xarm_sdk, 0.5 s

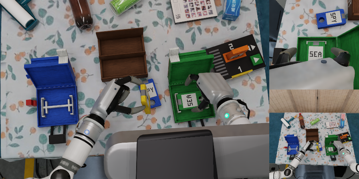R 362 -195 94, -19 55 -81, 98 11 -15, 77, tips -8 57 129, -8 151 137, -14 92 79, -32 91 75, -51 96 71. L 358 -39 195, -6 -99 -14, 99 -4 -14, 54, tips -4 61 136, -3 135 144, 8 87 85, 26 89 81, 44 95 78. Camera 203 -7 1102, 19 -1 -98, -8 -100 0
right.set_servo_cartesian([362.4, -195.2, 93.7, -169.3, -34.4, 90.3])
right.set_gripper_position(681)
right.move_thumb(-8.0, 56.9, 129.5)
right.move_index(-7.8, 150.6, 136.8)
right.move_middle(-14.4, 91.5, 79.4)
right.move_ring(-32.2, 91.1, 74.6)
right.move_little(-51.3, 96.2, 71.4)
left.set_servo_cartesian([357.8, -39.1, 194.9, -134.7, 78.6, 132.2])
left.set_gripper_position(477)
left.move_thumb(-3.5, 60.7, 136.3)
left.move_index(-2.5, 135.0, 144.3)
left.move_middle(8.0, 86.9, 85.5)
left.move_ring(25.6, 88.6, 80.8)
left.move_little(44.2, 95.0, 78.0)

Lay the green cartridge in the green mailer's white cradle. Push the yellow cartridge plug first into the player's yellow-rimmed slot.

right.set_servo_cartesian([355.7, -156.5, 113.8, -163.3, -54.5, 80.2])
right.set_gripper_position(747)
right.move_index(-7.8, 150.5, 136.8)
left.set_servo_cartesian([357.8, -39.1, 195.0, -134.6, 78.6, 132.3])
left.set_gripper_position(71)
left.move_thumb(-3.5, 60.5, 136.3)
left.move_index(-2.5, 134.7, 144.3)
left.move_ring(25.6, 88.6, 80.9)
